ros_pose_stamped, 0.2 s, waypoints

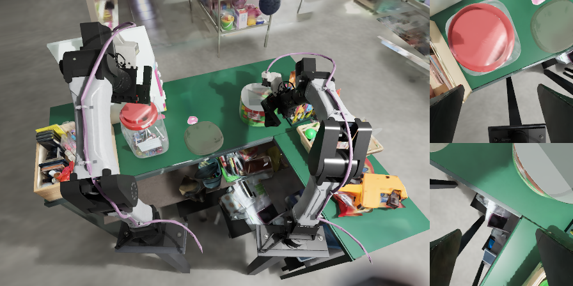R 396 -182 154, 33 50 -80, 77 -63 -8, 87. L 311 268 326, 60 -4 -80, -7 -100 -1, 86. Camera -169 15 834, 55 2 -84, 2 -100 -1
right_pose: {position: {x: 0.3964, y: -0.1816, z: 0.1542}, orientation: {x: -0.863, y: -0.395, z: -0.266, w: 0.168}}
right_gripper: {position: 0.0867}
left_pose: {position: {x: 0.3111, y: 0.2682, z: 0.3257}, orientation: {x: 0.947, y: -0.035, z: 0.319, w: 0.007}}
left_gripper: {position: 0.0860}

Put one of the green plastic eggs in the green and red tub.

right_pose: {position: {x: 0.3941, y: -0.2472, z: 0.1607}, orientation: {x: -0.891, y: -0.375, z: -0.237, w: 0.094}}
right_gripper: {position: 0.0870}
left_pose: {position: {x: 0.3113, y: 0.2814, z: 0.3218}, orientation: {x: 0.952, y: -0.015, z: 0.305, w: -0.015}}
left_gripper: {position: 0.0870}
